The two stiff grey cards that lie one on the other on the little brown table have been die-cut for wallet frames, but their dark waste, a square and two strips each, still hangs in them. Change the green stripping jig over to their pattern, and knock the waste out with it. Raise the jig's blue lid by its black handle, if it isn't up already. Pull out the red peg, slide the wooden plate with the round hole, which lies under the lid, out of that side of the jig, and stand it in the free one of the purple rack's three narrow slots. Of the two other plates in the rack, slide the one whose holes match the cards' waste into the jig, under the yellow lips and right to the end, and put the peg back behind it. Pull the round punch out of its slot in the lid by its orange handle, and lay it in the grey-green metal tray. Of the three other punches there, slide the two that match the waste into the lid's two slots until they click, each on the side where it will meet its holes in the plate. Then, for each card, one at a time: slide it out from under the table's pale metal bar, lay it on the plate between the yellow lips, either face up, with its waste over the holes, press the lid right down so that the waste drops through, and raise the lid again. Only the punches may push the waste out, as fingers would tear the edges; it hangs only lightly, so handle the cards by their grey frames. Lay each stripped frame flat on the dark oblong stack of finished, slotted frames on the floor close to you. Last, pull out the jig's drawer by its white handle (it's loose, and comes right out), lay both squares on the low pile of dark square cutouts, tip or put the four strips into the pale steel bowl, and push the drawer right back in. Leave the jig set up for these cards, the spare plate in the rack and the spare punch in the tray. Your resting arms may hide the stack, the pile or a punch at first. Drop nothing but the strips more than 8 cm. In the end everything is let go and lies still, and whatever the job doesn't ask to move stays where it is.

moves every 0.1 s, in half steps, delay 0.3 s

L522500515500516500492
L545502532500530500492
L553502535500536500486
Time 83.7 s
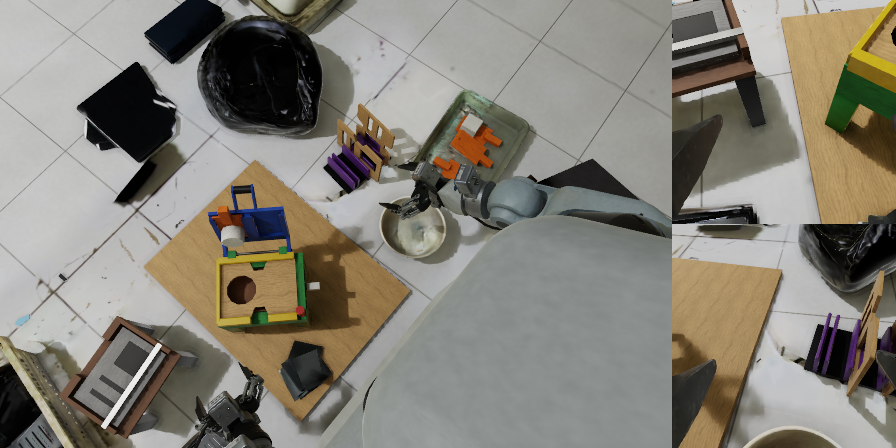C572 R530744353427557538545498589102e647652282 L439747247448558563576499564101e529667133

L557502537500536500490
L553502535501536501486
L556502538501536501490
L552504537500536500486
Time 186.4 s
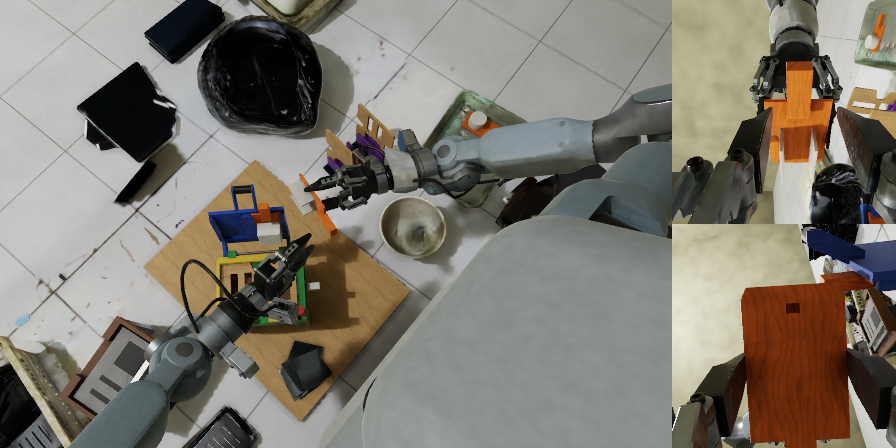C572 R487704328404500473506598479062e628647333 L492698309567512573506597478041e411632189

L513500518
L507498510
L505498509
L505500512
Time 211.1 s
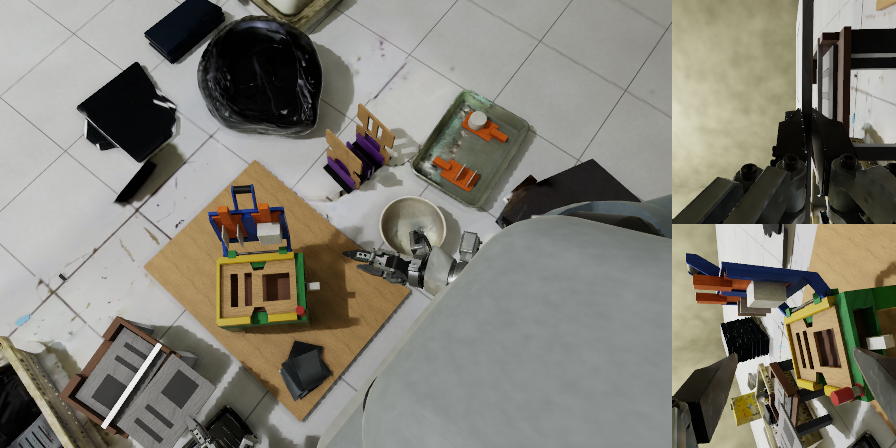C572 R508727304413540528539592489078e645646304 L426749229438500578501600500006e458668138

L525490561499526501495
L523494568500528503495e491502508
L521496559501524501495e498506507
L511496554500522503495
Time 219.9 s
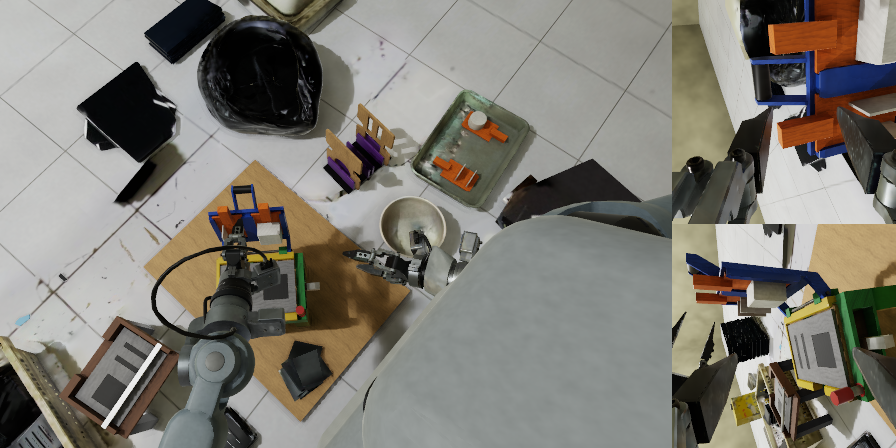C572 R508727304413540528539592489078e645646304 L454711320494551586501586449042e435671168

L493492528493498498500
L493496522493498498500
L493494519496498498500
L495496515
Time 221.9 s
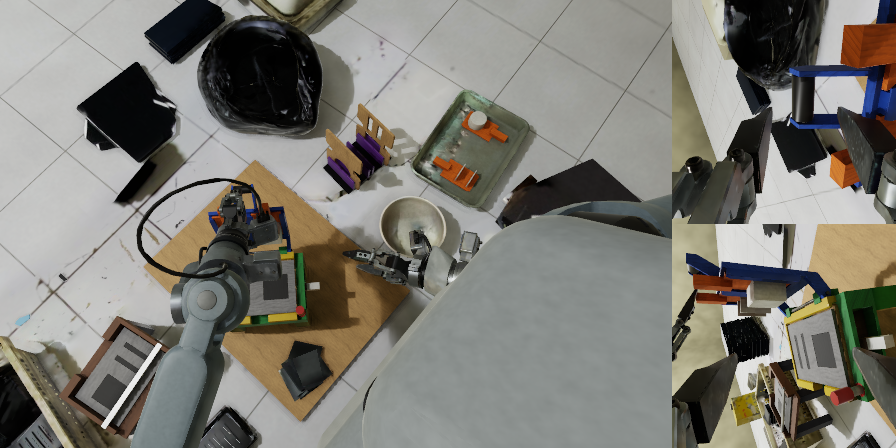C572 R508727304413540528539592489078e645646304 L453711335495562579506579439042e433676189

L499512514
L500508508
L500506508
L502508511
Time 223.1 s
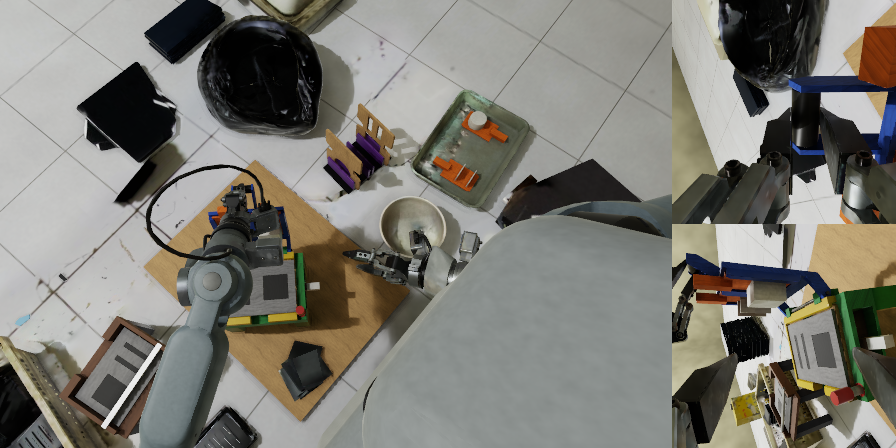C572 R508727304413540528539592489078e645646304 L453715341494562578505579438017e434678194

L504492472
L506480444
L508478434
L508484431
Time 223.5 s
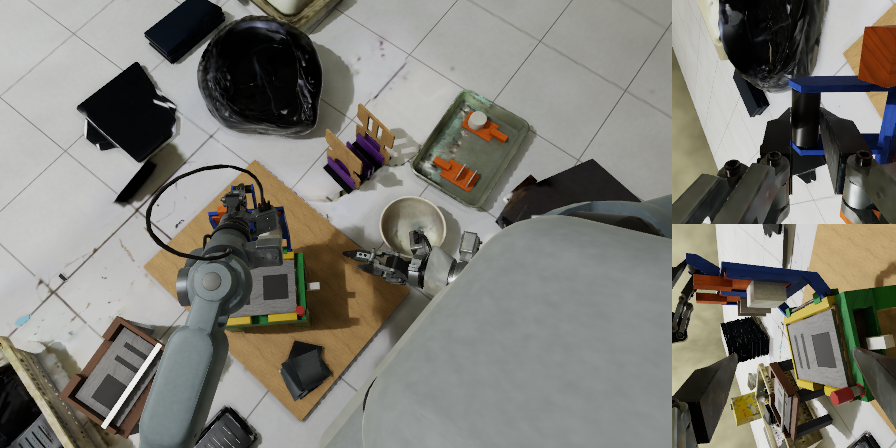C572 R508727304413540528539592489078e645646304 L453715339494562579505579439017e433677191

L508490428
L508492431
L508500431
L508506428
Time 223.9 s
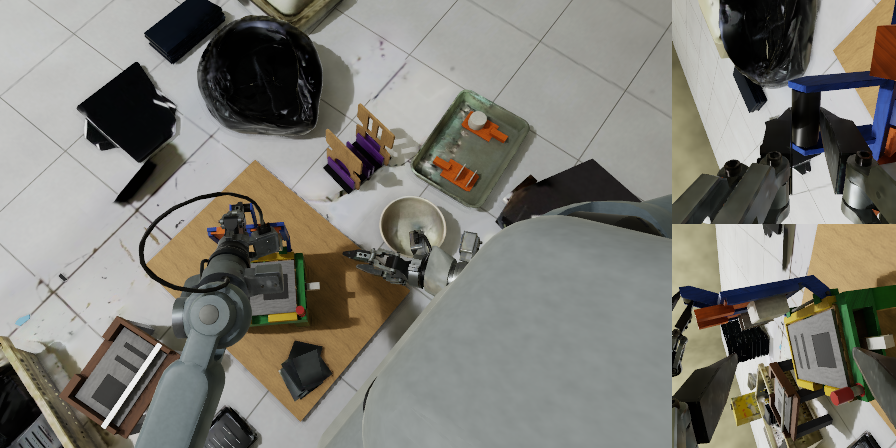C572 R508727304413540528539592489078e645646304 L454711325494561579505579439017e433673179

L510508430e515478427
L510516430e518474427
L508522428
L508522431
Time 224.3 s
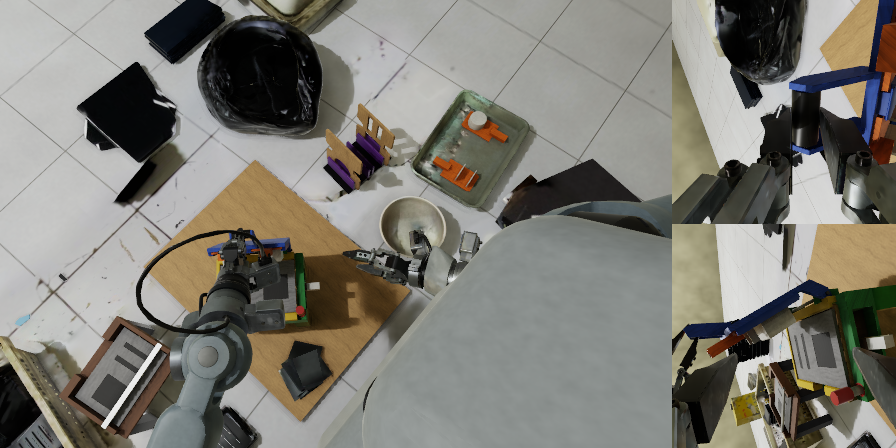C572 R508727304413540528539592489078e645646304 L455711312494561579505579439017e433667165

L508530434
L506536435
L508536440
L506544441
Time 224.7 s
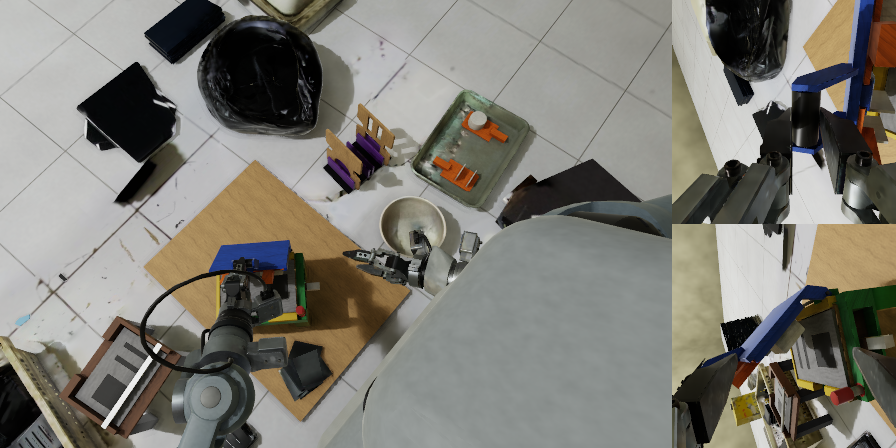C572 R508727304413540528539592489078e645646304 L456715298494561579505579439017e436660152

L507550442
L506552444
L506558446
L505562452
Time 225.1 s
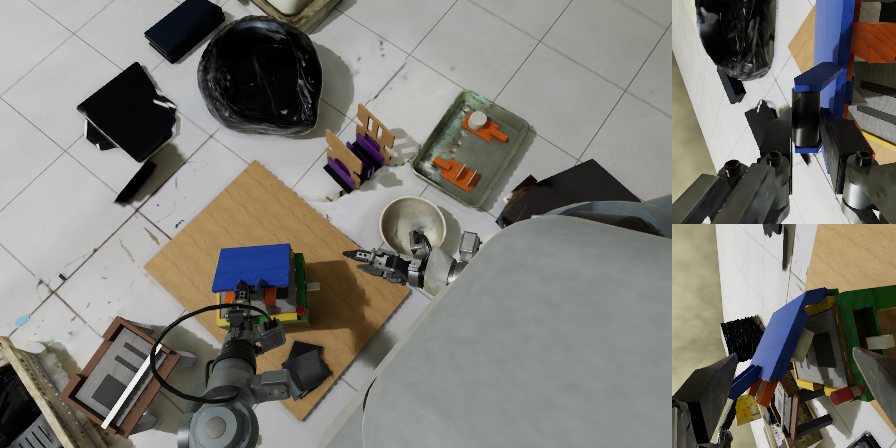C572 R508727304413540528539592489078e645646304 L457722287494561579505579440017e438652144

L505560458
L503540473
L502530485
L502530487
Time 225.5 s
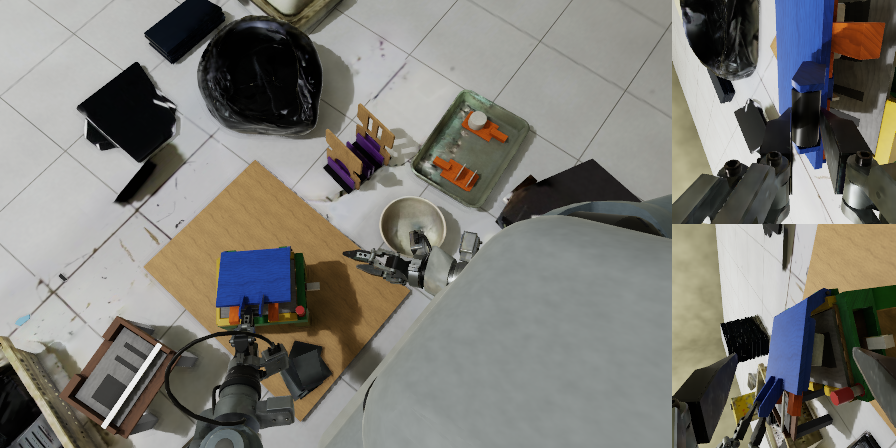C572 R508727304413540528539592489078e645646304 L458733278494562578505579439017e440648140

L504532486
L502524490
L502516493
L502514496e512510495
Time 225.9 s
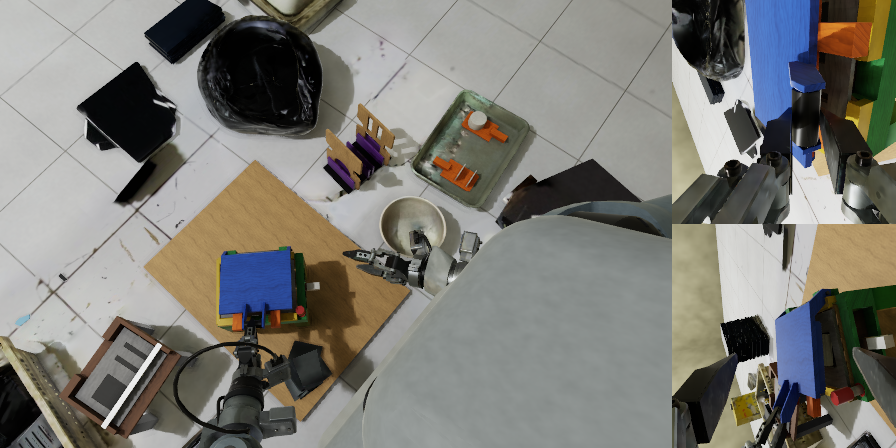C572 R508727304413540528539592489078e645646304 L458739274494562578505578438017e441649139

L502514496e512510495
L502512496
L502510496
L502510496
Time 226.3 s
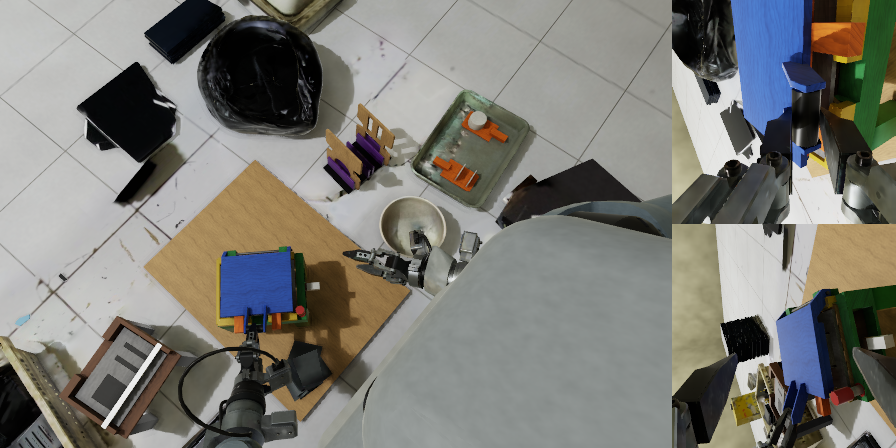C572 R508727304413540528539592489078e645646304 L458743273494562578505578438017e442650139

L503506497
L501502499
hold
hold
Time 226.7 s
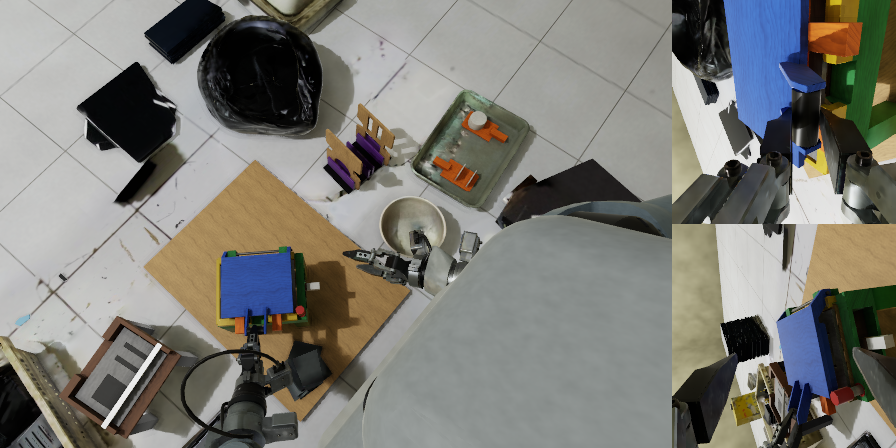C572 R508727304413540528539592489078e645646304 L458745273494562578505578438017e443651138

L502462517
L501422534501502499490
L498400555
L498402566
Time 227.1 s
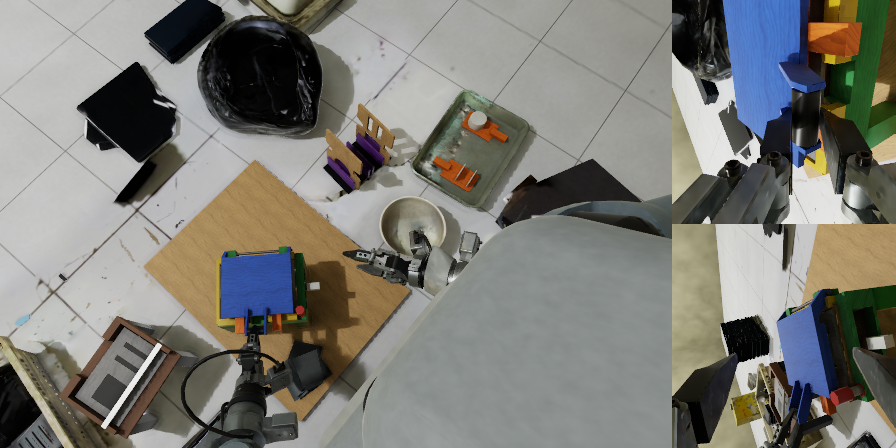C572 R508727304413540528539592489078e645646304 L458743273494563577506578437017e442651139

L497404581506502500490
L495406593508502500490
L497426586506500500490
L497450572
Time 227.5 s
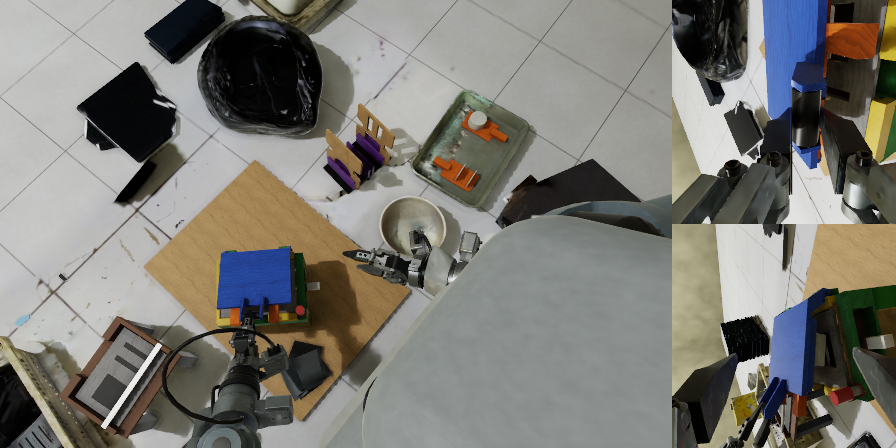C572 R508727304413540528539592489078e645646304 L457727283495564577506577436017e440652142

L498470558
L497478559e500552551
L496480565e501554561
L498484561
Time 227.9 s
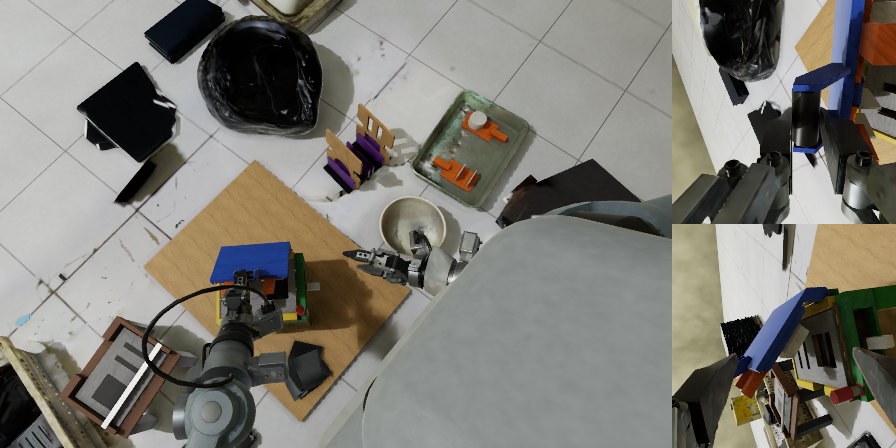C572 R508727304413540528539592489078e645646304 L456715299494562578505579438017e438662152

L497492562
L498496569
L496498565
L496506565
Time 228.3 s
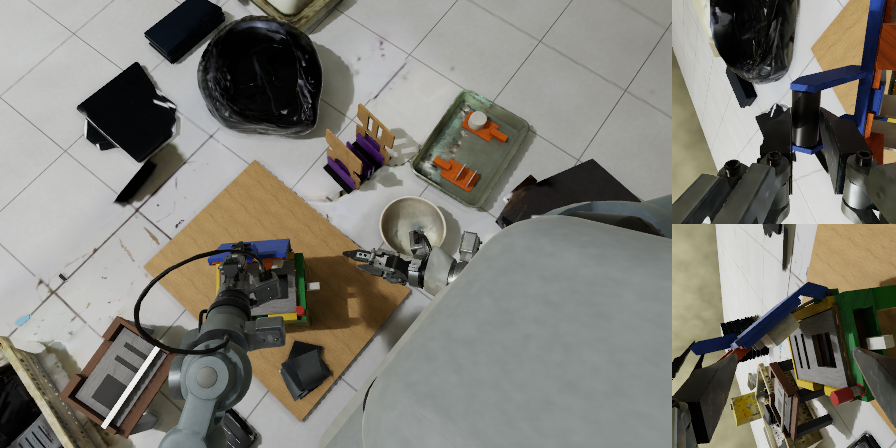C572 R508727304413540528539592489078e645646304 L455711312494562578506579439017e437671165

L496510565
L497512559
L499510535
L500512527
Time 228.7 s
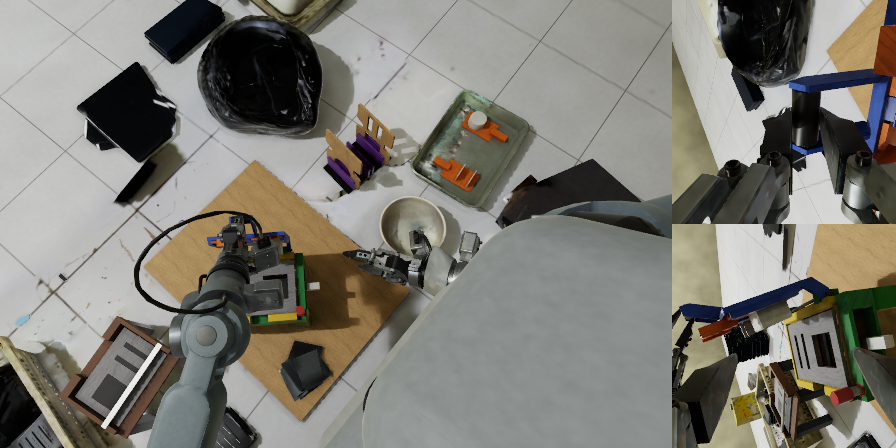C572 R508727304413540528539592489078e645646304 L454711326495562579506579439017e437677178

L500514530
L500514530
L500512521
L501510516
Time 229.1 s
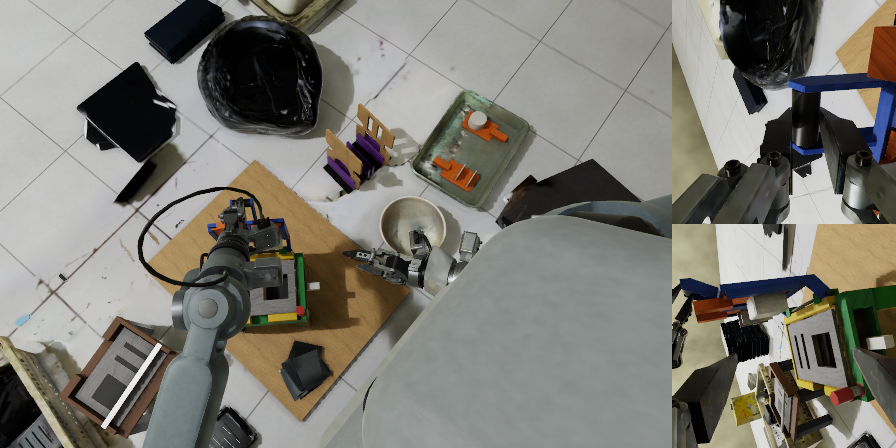C572 R508727304413540528539592489078e645646304 L453712333495562579506579439017e437680186

L502510514
L501510513
L501508513
L501508513
